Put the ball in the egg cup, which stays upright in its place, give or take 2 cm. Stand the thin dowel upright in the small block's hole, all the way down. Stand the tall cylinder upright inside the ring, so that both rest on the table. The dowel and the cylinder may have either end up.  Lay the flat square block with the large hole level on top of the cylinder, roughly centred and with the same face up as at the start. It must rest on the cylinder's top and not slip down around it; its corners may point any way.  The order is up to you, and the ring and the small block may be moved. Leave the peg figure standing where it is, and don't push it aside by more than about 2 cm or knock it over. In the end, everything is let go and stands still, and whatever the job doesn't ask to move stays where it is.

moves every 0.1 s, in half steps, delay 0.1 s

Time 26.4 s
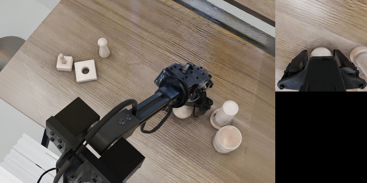C571 R522683304500600498402500519051

hold
hold
R502498500500500500460
R502500500500500500460
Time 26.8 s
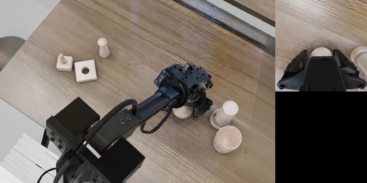C571 R522683304500600497402500519040

R500500500500500500462
R500500500500500500462
R500500500500500500462
R499484488500504500490
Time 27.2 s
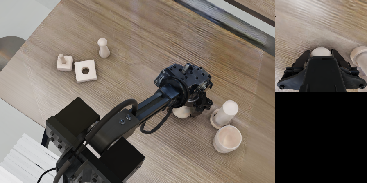C571 R522683304500600497402500519040

R497468478502508502490
R498458462502510502490
R502450450502506500490
R529438439502508496490
R553430432502510492490
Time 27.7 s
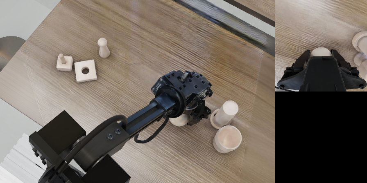C571 R521675294496600496403497523040

R565444437500514494490
R564460449500516496490
R556472455498512498490
R551484472498510498490
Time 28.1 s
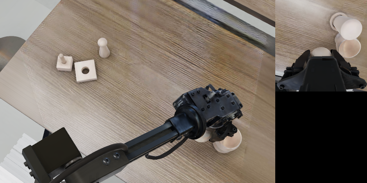C571 R532667286498600499405499531040

R545492486498508498490
R536498492
R530500491
R524498493
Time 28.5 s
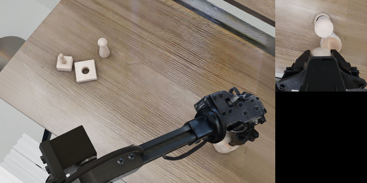C571 R538666286499600499406499533040

R518498493498502498490
R516502495
R516506497498500500490
R516508497
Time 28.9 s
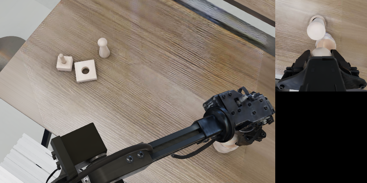C571 R540666286499600499406499534040

R514508499496500502490
R510504498
R506500496
R504498494
